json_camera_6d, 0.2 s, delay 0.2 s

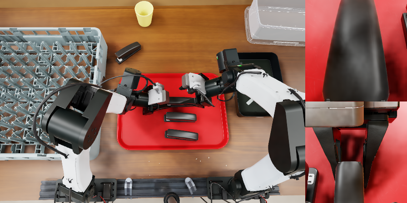R 108 -20 737, -78 22 58, -1 -94 34, 54. L 55 6 806, 88 13 45, 1 95 -30, 29. Camera 785, 0 -31 -95
{"right": {"position": [0.108, -0.020, 0.737], "rotation": [-0.623, -0.255, -0.740, -0.013, -0.942, 0.336], "gripper": 0.054}, "left": {"position": [0.055, 0.006, 0.806], "rotation": [0.466, -0.276, -0.841, 0.014, 0.952, -0.304], "gripper": 0.029}}

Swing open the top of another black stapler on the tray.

{"right": {"position": [0.095, -0.007, 0.759], "rotation": [-0.627, -0.266, -0.732, -0.011, -0.937, 0.350], "gripper": 0.055}, "left": {"position": [0.053, 0.010, 0.810], "rotation": [0.480, -0.288, -0.829, 0.019, 0.948, -0.318], "gripper": 0.000}}
